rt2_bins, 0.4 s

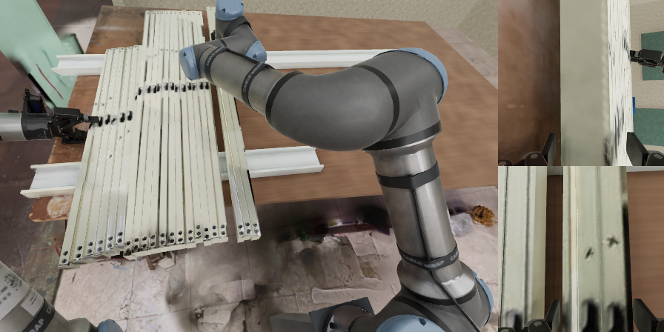R 866 -136 71, 26 -1 -97, -4 -100 -1, 69. L 701 298 58, 19 -92 -33, -2 -34 94, 70. Camera 130 -20 657, 50 -19 -84, -20 -97 10

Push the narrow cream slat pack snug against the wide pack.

0 127 126 135 177 126 128 52 128 155 131 128 128 128 52
